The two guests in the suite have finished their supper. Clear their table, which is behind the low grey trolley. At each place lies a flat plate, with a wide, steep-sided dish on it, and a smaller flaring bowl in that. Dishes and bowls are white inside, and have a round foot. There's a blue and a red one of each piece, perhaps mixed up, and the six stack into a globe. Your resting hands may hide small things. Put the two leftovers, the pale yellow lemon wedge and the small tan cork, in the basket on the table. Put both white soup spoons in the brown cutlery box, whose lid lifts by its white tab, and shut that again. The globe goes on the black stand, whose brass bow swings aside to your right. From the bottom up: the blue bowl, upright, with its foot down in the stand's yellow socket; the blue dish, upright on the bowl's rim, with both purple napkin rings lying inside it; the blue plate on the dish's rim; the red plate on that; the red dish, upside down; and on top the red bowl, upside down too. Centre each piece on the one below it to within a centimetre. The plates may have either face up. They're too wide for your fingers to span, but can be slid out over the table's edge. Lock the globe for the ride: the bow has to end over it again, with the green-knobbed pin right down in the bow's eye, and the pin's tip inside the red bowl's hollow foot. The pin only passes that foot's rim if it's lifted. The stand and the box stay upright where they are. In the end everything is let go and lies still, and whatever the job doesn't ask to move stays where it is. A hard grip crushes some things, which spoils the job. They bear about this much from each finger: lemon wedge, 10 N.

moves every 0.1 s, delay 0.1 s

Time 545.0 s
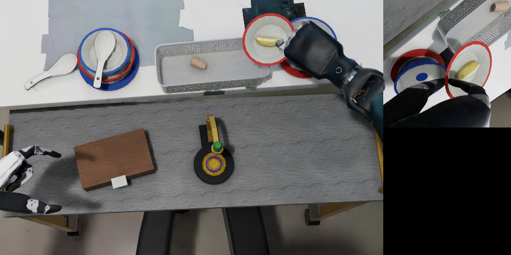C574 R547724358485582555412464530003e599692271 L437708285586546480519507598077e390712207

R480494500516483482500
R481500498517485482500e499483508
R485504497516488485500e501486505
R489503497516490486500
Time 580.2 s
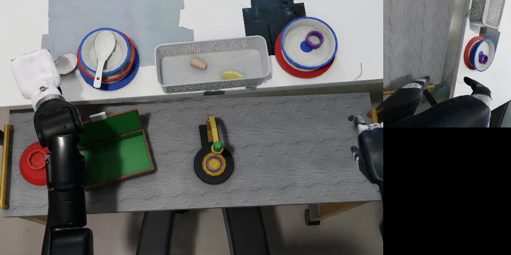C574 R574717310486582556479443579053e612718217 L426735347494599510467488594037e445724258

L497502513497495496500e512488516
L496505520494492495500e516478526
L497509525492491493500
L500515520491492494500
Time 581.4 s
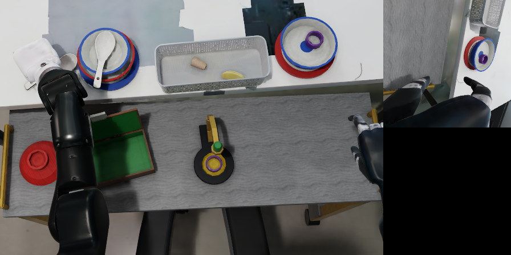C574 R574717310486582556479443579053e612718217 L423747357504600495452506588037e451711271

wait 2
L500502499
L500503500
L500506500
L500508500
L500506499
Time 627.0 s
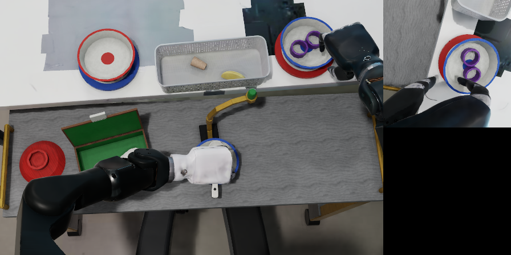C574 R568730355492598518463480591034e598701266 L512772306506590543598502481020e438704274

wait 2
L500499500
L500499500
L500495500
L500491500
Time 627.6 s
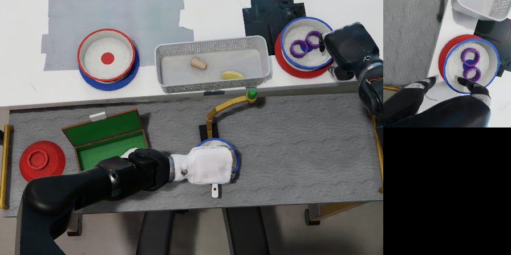C574 R568730355492598518463480591034e598701266 L512772306505590543598503481020e437703275

L500488500
L500487502
L501490502
L501492502
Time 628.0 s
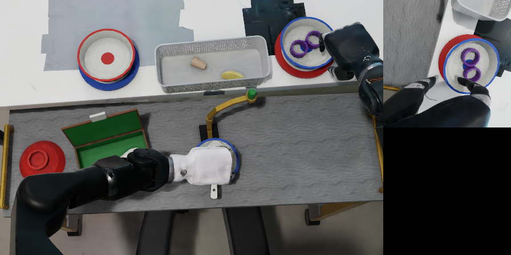C574 R568730355492598518463480591034e598701266 L511770306505590543598504481020e436701275

L502494501
L501496502
L501497502
L501496502
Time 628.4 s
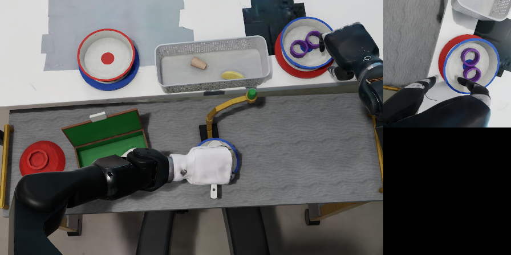C574 R568730355492598518463480591034e598701266 L511769306505590543598504481020e435701276

L502496501
L501497501
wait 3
L500499500
L499498500
L496493501502498498500
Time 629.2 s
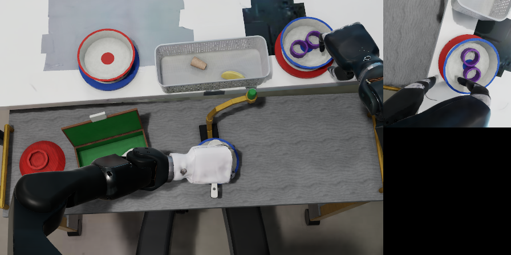C574 R568730355492598518463480591034e598701266 L511768306505590543598503481020e434700275

L494488501503496497500
L484486502505492497500
L477485501506489497500
L465487501506483497500
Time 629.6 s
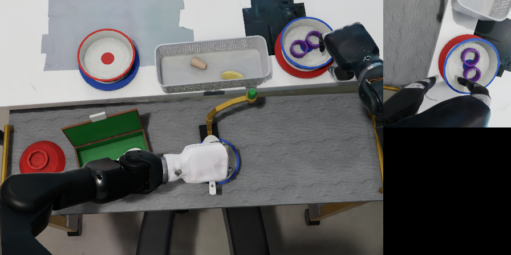C574 R568730355492598518463480591034e598701266 L507761307505587550600500491020e426699273

L457489500506479496500
L452492499506474497500
L450496499505471497500
L454498497502470496500e471530456
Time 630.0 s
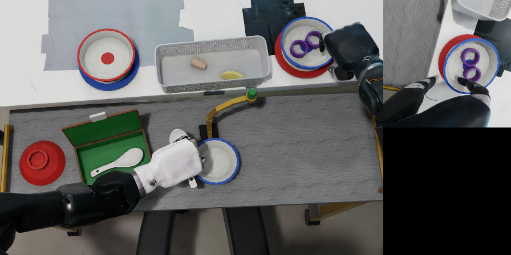C574 R568730355492598518463480591034e598701266 L489756309489581558596494526020e413703263

L456501497501469496500e478537451
L458504497499467495500
L461506496498468495500
L463505498497468495500
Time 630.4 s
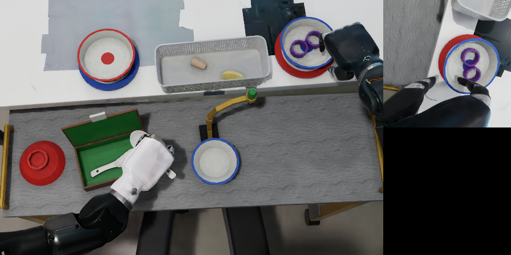C574 R568730355492598518463480591034e598701266 L470755311466581548572489569020e409717245

L466506496496468494500
L467507497496469494500e524537460
L468509498495469495500
L470514498492471496500
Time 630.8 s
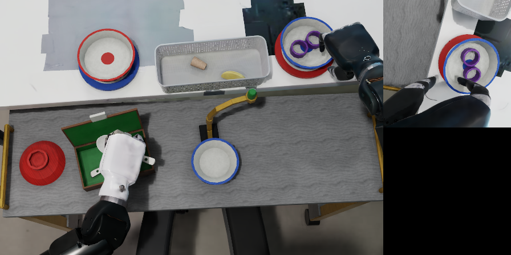C574 R568730355492598518463480591034e598701266 L458756311456585530540489591020e415728233

L475515499492474497500
L483518502494482498500e529517489
L491523503496489499500
L495524501497495500500
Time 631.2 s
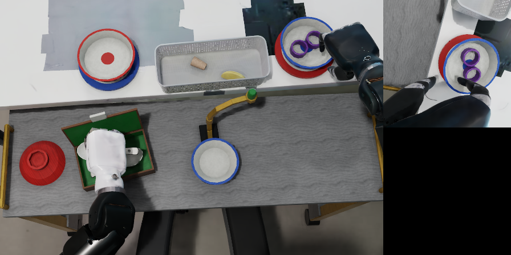C574 R568730355492598518463480591034e598701266 L450764312453588509513497599020e425734229

L498520501
L499512501e517509488
L500508500e520511485
L502506497
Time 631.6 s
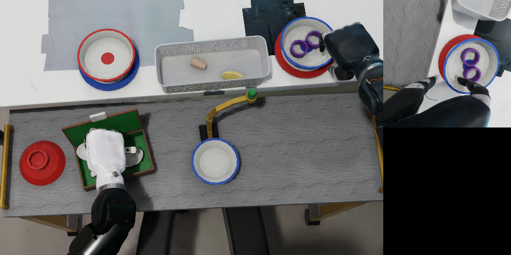C574 R568730355492598518463480591034e598701266 L449767313453588509513497599020e429736227

L501504497
L500502498
hold
hold
hold
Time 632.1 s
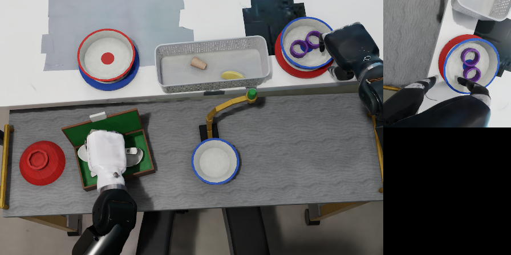C574 R568730355492598518463480591034e598701266 L449768313453588508512497599020e432738225

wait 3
L500501500
L501502501
L502506501e515505493
L503509502e521507491
L503514500
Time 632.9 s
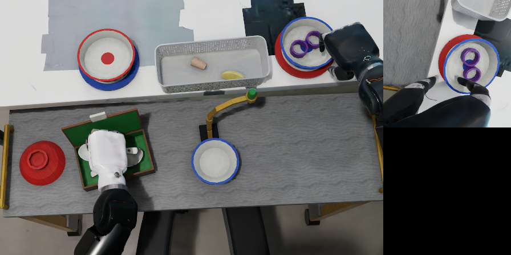C574 R568730355492598518463480591034e598701266 L450770313452587509513497599020e436739224

L501515500
L500511501
L500507501e517504493
L500502501e519505492
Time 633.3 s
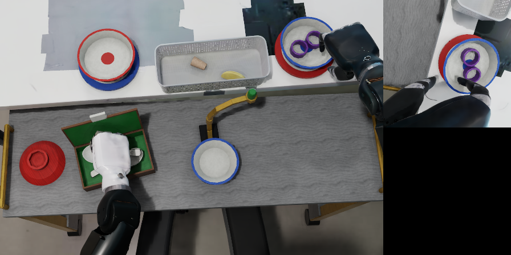C574 R568730355492598518463480591034e598701266 L450774314452587509513497599020e440740223

hold
L500501499500499499518
L499500500500499500518
L499500500500500500510
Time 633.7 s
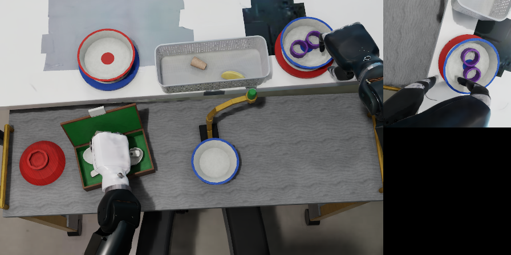C574 R568730355492598518463480591034e598701266 L450774314453588508512497599029e443741222

hold
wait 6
L500498500
L500497500
L501491499
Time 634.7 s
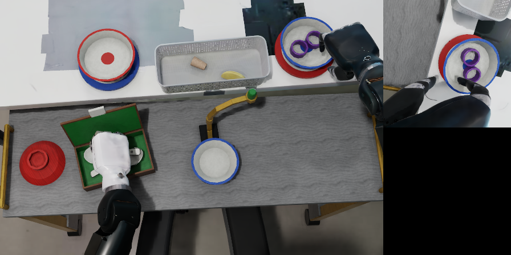C574 R568730355492598518463480591034e598701266 L451773314453588509512497599030e444741221

L501485498e506502496
L501474495e505502493
L501468491
L503456495503501496500
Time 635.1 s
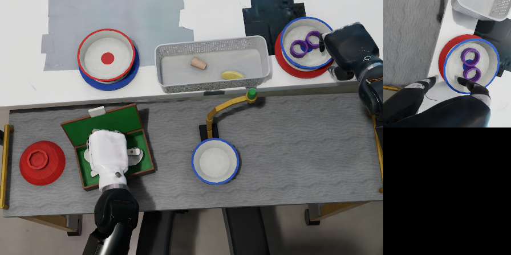C574 R568730355492598518463480591034e598701266 L451762312453588509513496599030e443741220

L502449499505502494500
L498442508507504494506
L498438516507505495506
L497442528505504498505
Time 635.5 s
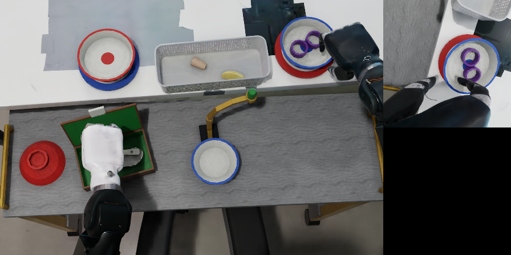C574 R568730355492598518463480591034e598701266 L451742315461590517517489598033e440739227

L497451536503503500500e487481550
L497470538497502502500e491479550
L497485537493501503500
L498499528491500502500
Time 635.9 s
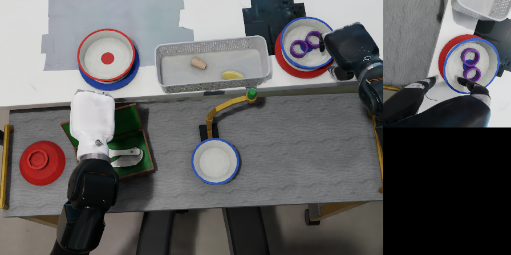C574 R568730355492598518463480591034e598701266 L450733328460591513520495598034e436733241

L499505519491499502500
L499506509494499501500
L500504504496500501500
L500502501
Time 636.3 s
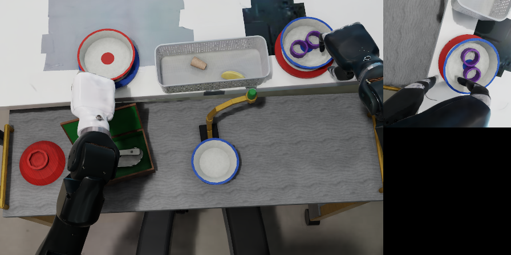C574 R568730355492598518463480591034e598701266 L449735331458591506519502598034e437730247

hold
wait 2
L501501500
L501502500
L501508499
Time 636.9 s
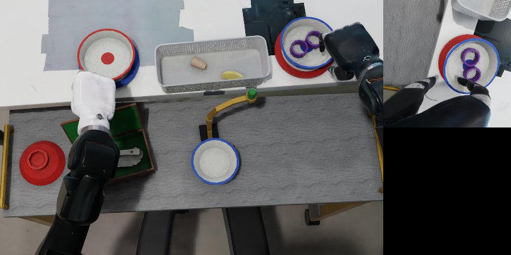C574 R568730355492598518463480591034e598701266 L449735331458591506519503598034e437730247

L500513498
L500519497
L501524496
L501522496
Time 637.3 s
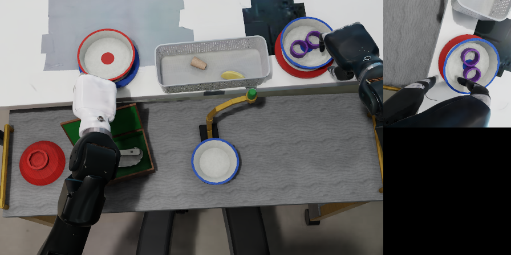C574 R568730355492598518463480591034e598701266 L449741331458591505520503598034e437731245

L501518496
L499511495501499499493
L499507494501500499493
L499504492501500499492
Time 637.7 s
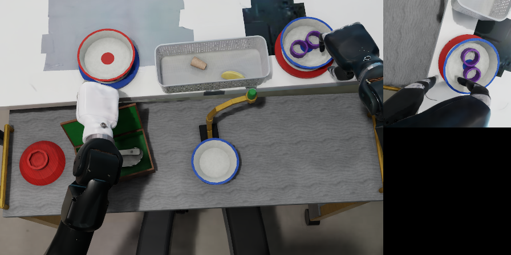C574 R568730355492598518463480591034e598701266 L449746329459591505520504598033e438733242

L500501491502501498493
L502500485505502495500
L504500480507502493500
L505504473508502492500
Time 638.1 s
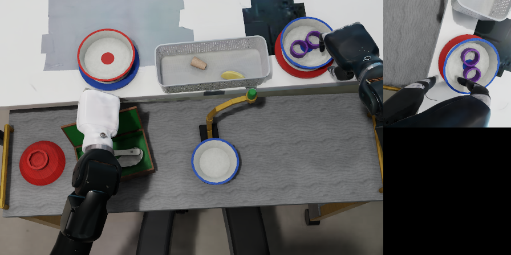C574 R568730355492598518463480591034e598701266 L451745325464592512523496597027e437736235

L505506470509503491500
L505511469509503490500
L504514469509502490500
L503518470508502490500
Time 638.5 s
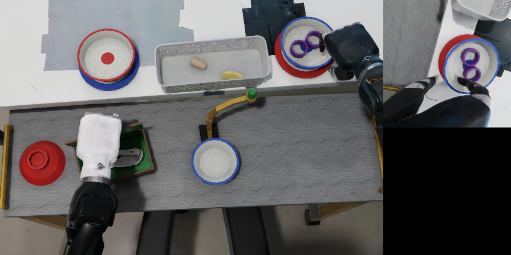C574 R568730355492598518463480591034e598701266 L454747315477593527526479594027e436740220

L503520471508502489500e496504456
L503523473509501490500
L502526475509501491500
L502530477508501490504
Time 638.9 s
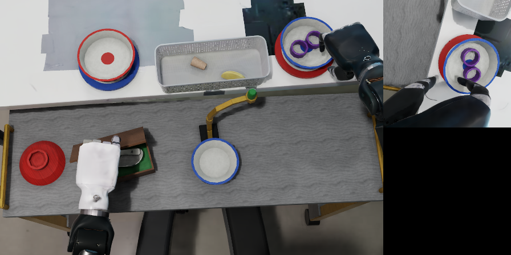C574 R568730355492598518463480591034e598701266 L456754306491590542525461589027e437741205

L502531480508500490500
L501532485508500491500
L500532488508499491500
L499527492507499492505
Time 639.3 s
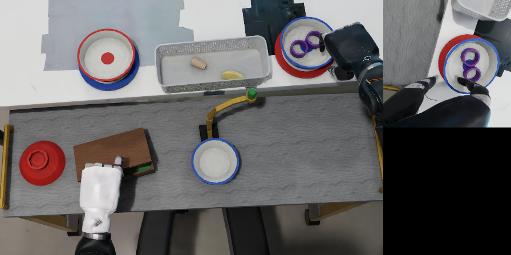C574 R568730355492598518463480591034e598701266 L458766300505583556519445581027e440742198

L499523495505499493505
L499517498504500495505
L499513500504500496500
L499508501503500498500
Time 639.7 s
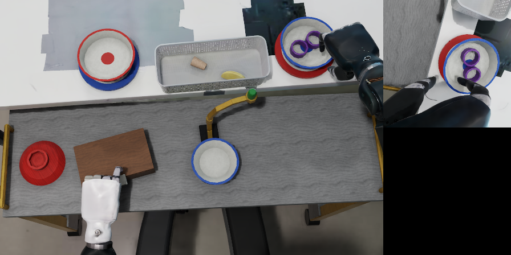C574 R568730355492598518463480591034e598701266 L457772298510579561515438577029e442742199

L499506502502499499500
L500503501
L500502500
L500501499499500500513
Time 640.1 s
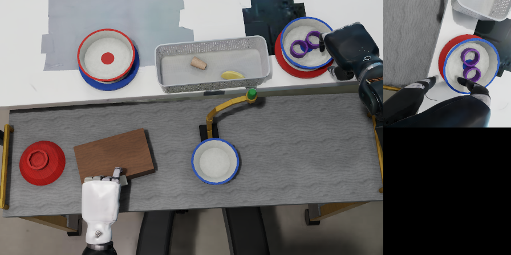C574 R568730355492598518463480591034e598701266 L457773299511577563514436576029e442742200

L500500499499500500513
L500499499499500500512
L500498499500500500507
L500499499500500500505
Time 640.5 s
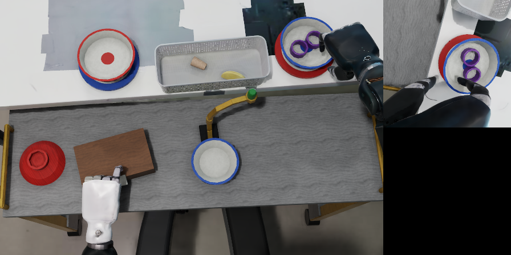C574 R568730355492598518463480591034e598701266 L457772299511578562514437577043e442742200

hold
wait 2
R500502500 L500500498
R500503500 L500499497
R500508500 L502497492
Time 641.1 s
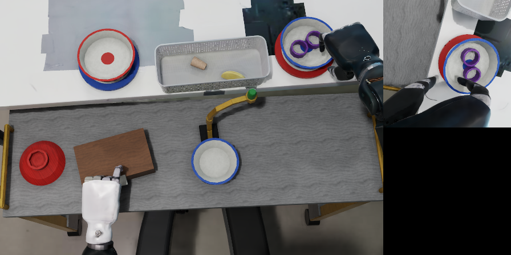C574 R568730355492598519463480591034e597701266 L458772298511578562514437577044e442742198

R500514501 L503495487
R500521502 L504490481
R500527501 L505485478
R497526501 L503479484502500500500
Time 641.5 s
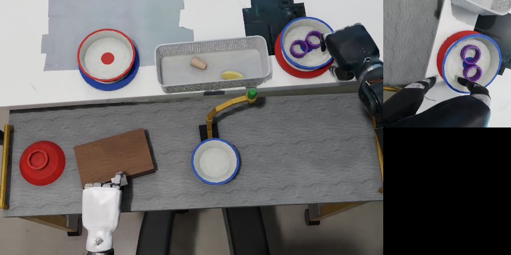C574 R570735357493598520463479591034e597702266 L459768293512578562513437577044e442741193

R497522501 L499476491502501499500
R496515501 L493471508503502500500
R497510501 L490467520505503500500
R498506500e502497501 L488463535505504500496
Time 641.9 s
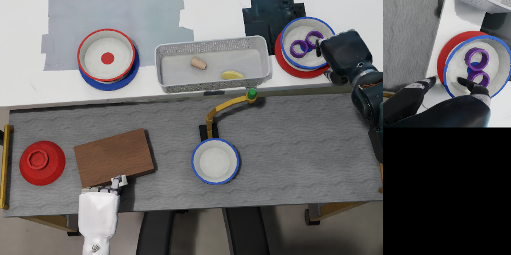C574 R569741357493598519464479591034e595704266 L458759293514576563514435575044e439741192

R498504500e504496501 L488460546505505501500
R501501501501500499489 L488460556504505502492
R502499503501500500489 L489462561502505502493
R502500502501500500485 L490464563500504502492
